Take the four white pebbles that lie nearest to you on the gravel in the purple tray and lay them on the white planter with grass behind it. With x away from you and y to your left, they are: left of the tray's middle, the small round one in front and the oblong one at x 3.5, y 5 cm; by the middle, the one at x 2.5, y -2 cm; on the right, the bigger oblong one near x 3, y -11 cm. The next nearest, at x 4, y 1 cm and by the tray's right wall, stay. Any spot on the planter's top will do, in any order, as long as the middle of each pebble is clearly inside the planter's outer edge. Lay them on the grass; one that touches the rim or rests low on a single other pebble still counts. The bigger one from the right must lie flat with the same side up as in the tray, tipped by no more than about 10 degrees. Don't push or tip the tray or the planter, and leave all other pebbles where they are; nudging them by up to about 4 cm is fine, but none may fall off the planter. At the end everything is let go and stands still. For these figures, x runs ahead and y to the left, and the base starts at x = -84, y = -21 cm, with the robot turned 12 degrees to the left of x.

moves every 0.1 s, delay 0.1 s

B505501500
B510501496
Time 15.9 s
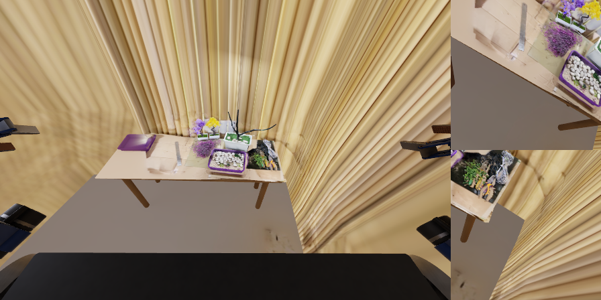C545 R627564331501560580588461529076 L369566330503562578586459529076 E500545

B514502493
B518502492
B519502492
B519502491
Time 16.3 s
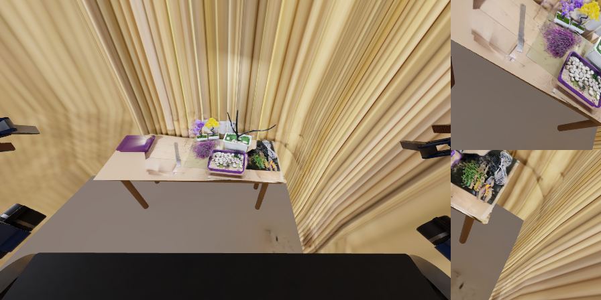C545 R626569331500560580587461529076 L368571328502562578586459530076 E500545

B520503491
B519503491
B520503490
B520503490
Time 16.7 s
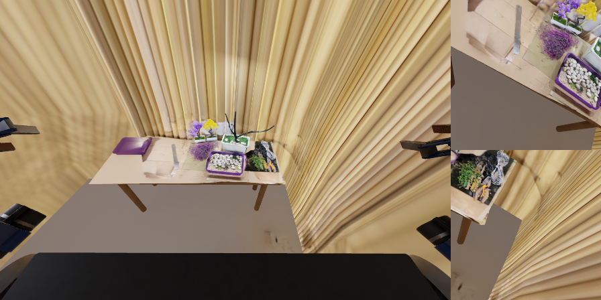C544 R629565327501560580588461528076 L371567326503562578586459529076 E500545

B519503491
B519503491
B519503491
B519502491
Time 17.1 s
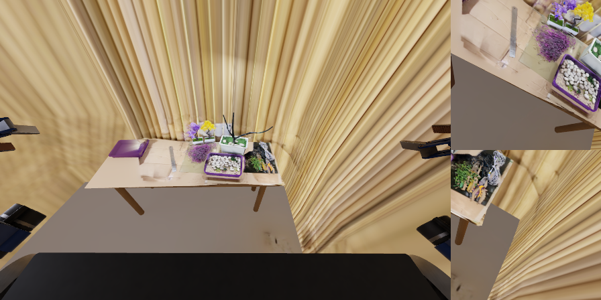C545 R626569335500560580588461529076 L367571334503562578586459530076 E500545

B520502490
B520502490
B520503490
B519503491
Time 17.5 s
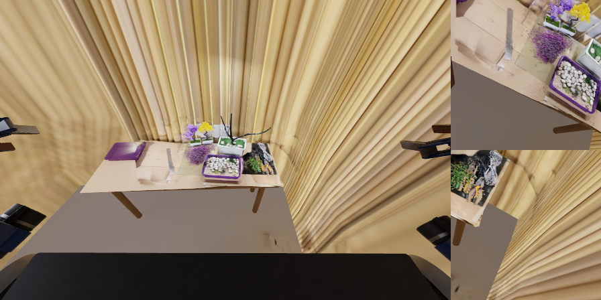C545 R629572331500560580588461529076 L370574329503562578586459530076 E500545

B519503491
B519503491
B519503491
B519503490
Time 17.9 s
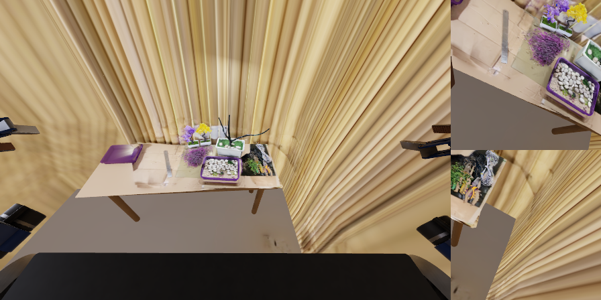C544 R627565332501560580588461527076 L369567335504562578586459528076 E500545

B519503490
B519502490
B519502490
B519502491
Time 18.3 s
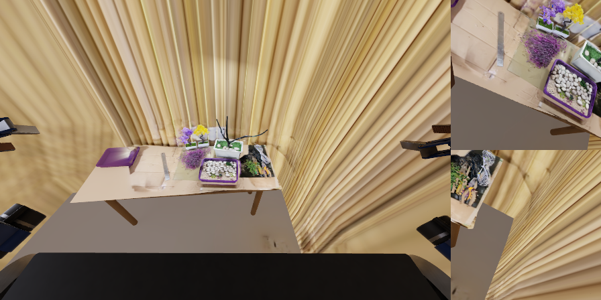C545 R627566330501560580588461528076 L369568331504562578586459529076 E500545

B520502491
B520502491
B520503491
B520503490
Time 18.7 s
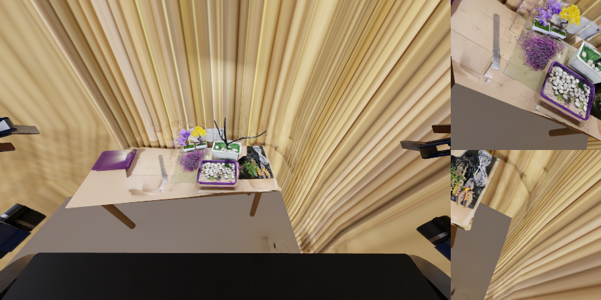C545 R627565332500560580588461529076 L369567331503562578586459529076 E500545

B519502490
B519502490
B519502491
B519502491
